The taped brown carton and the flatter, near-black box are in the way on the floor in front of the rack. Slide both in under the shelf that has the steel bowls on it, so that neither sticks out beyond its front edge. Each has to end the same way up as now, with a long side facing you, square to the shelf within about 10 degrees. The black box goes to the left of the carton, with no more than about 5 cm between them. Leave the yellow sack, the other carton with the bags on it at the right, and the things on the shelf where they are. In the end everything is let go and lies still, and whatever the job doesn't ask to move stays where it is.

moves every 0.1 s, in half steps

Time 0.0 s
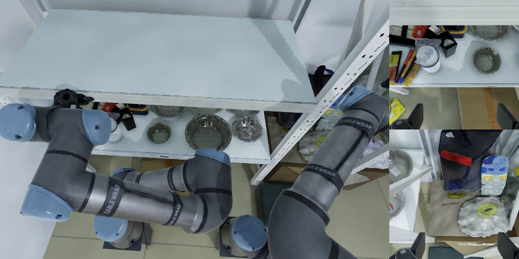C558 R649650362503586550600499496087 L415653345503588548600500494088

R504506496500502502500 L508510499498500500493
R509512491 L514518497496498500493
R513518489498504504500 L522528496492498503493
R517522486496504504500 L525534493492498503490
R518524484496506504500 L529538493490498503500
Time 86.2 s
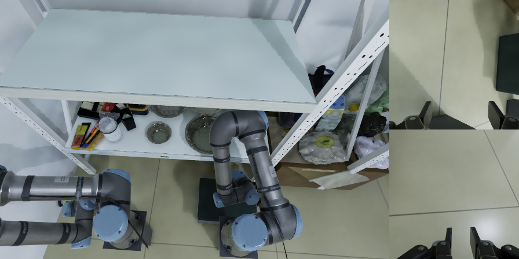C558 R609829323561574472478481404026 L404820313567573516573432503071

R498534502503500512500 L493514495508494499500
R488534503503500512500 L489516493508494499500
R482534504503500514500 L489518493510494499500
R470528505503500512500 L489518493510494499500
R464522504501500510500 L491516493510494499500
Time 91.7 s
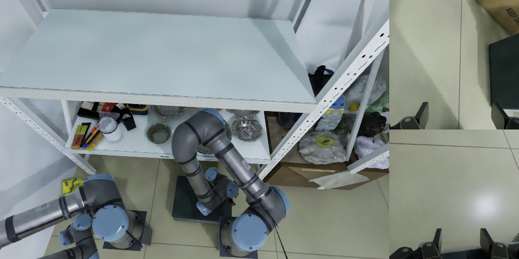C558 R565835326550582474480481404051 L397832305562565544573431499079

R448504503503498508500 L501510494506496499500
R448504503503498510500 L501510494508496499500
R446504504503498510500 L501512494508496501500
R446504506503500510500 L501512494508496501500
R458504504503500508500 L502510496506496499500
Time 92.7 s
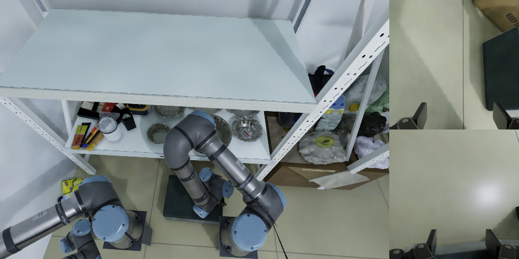C558 R551836327543587477483483403062 L397835303559562551573432498081

R448506499505500512500 L502510496506494501500
R450506499505500510500 L502510496508494501500
R450506499503500510500 L499512494508494501500
R462504498503500508500 L500510496506496499500
R460504498503500508513 L502508496506496499500
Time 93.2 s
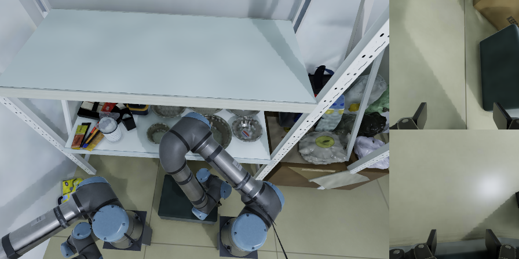C558 R544836327539590479484484403062 L396836302557561554574433497081

R458504500503500510513 L502508496506498499500
R454506501503500510513 L502508496506496499500
R450506501505500512512 L502510496506496499500
R448506501505500512500 L502510496506496499500
R448506501505500512500 L502510496506496499500
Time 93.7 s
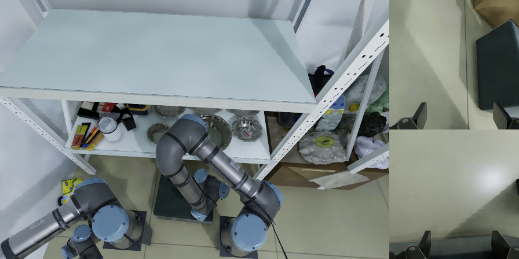C558 R537837328534592481484486402075 L396837301556560557574433497081

R450506499505500512500 L502510496506496501500
R450506499503502512500 L502510496508496501500
R460504498503502510500 L502508498506496499500
R460504500503500510509 L502508498506496499500
R458506502503500510509 L504508498506498499500
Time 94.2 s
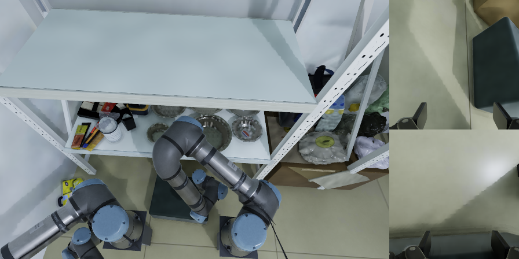C558 R531837328529594483485487402075 L396838300555559560575434496081

R456506503503500510509 L504508498506498499500
R452506503503500510509 L504508498506498499500
R450506503503500510500 L502508498506496499500
R450506503503498510500 L502508498506496499500
R448506505503498512500 L502508498506496499500
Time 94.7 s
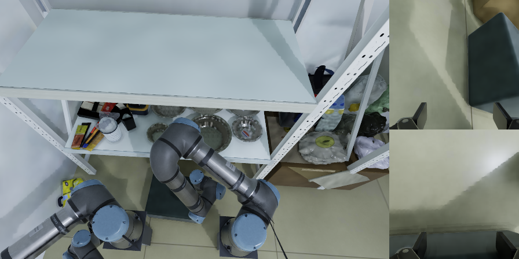C558 R524838329525596485486488402084 L395839299554557562575434496081

R448506505503498512500 L502508498506496501500
R458504504503500510500 L502506498
R460504502503500508500 L504506500504498500506
R460504502503500508500 L504506500504498500506
R456506503503500510500 L504506500504498500506
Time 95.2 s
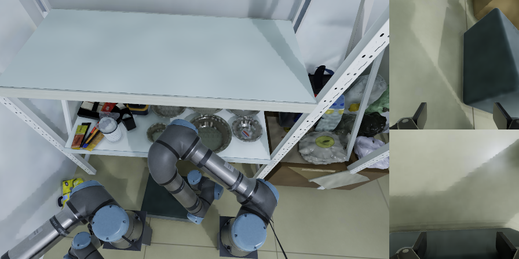C558 R518839329520597486487489402084 L395840298552556564576435496081

R452506503503500510500 L504506498506498499506
R450506503503500512500 L504506498506496499500
R450506503503500512500 L504506498506496499500
R450504503503500512500 L504506498506496499500
R450504503503500510500 L504506500506498499500
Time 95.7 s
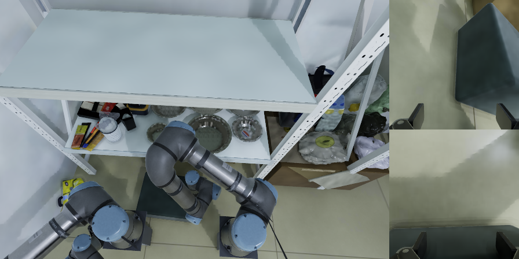C558 R510839330514598488487490401084 L395841298551555566576435495086

R460504502501500508500 L502506500
R460504502501500508500 L502506502
R458502502501500508500 L502504502504498500500
R454502503501500510500 L504504502
R450502505503500510500 L504504502
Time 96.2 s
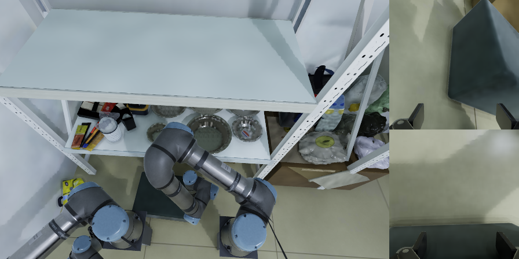C558 R504840331510599489488490401084 L395841297551554568576435495086

R448500505503500512500 L504504502504498500500
R446500506503500512500 L504504500
R446500506503500512500 L504504500
R446500506503498510500 L504504500504498500500
R456500505501498508500 L504502502
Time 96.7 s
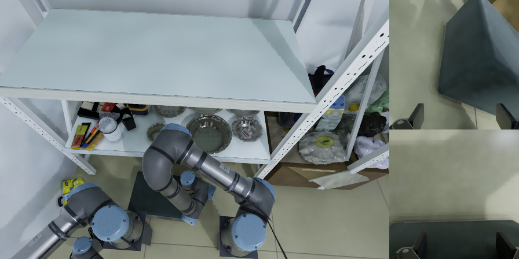C558 R496840332505599491488491401084 L396842297550553569576435494086

R456500505501500508500 L504502504
R456500503501500508500 L502502504
R454500503501500508500 L502500504
R450500503503500508500 L502500504
R448500503503500510500 L502500504
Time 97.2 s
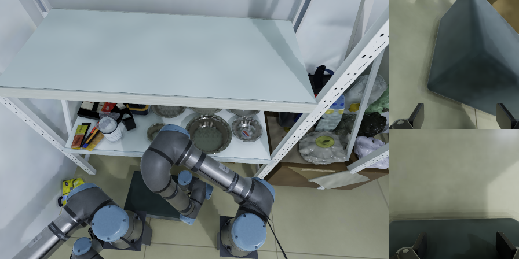C558 R490840332501600491489492401084 L396842297550552569576435494086

R446500506503500510500 L502500504
R446500506503500510500 L502500504
R446500506501500510500 L502500504
R458500502501500508500 L502500504
R458500502501500506500
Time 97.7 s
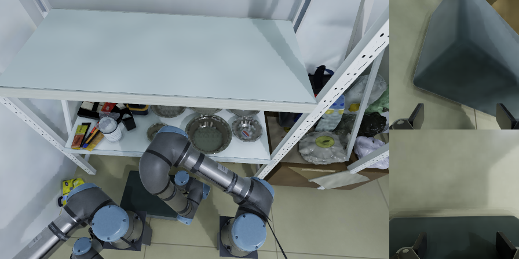C558 R483840333497600493489492401084 L396842297550552569576435494086

R456500503501500506500
R452500505501500506500
R450500505501500508500
R448500505501500508500
R448500505501500508500
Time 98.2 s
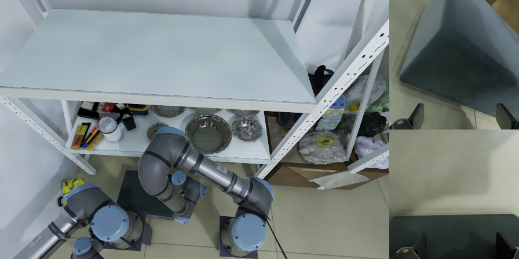C558 R476840334494600493490493401084 L396842297550552570576435494086

R448500505501500508500
R448500505503502508500
R458500502501502506500
R458500504503500506500
R456498507
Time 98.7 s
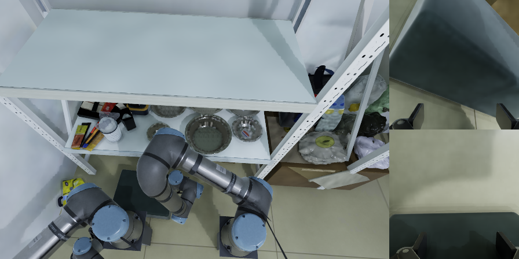C558 R469840335490599494489493401084 L396842297550552570576435494086

R454498507501498506500
R453498509501496506500
R451500509501496506500
R449500509501496506500
R449500509503496506500
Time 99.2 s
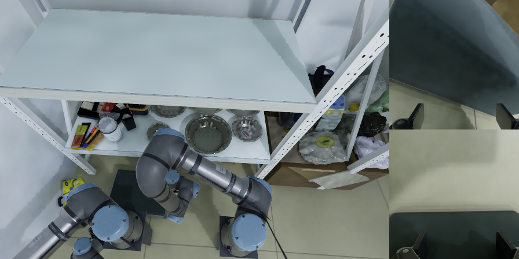C558 R463840336488599495491493401084 L396842297550552570576435494086

R448500507503496506500
R458500506
R460500506
R462500504
R464498504500498504500
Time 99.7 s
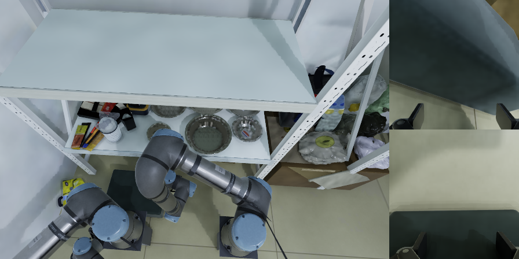C558 R456840338486599495492494400084 L396842297550552570576435494086

R464498504
R466498504
R468500503
R472500503
R474500501
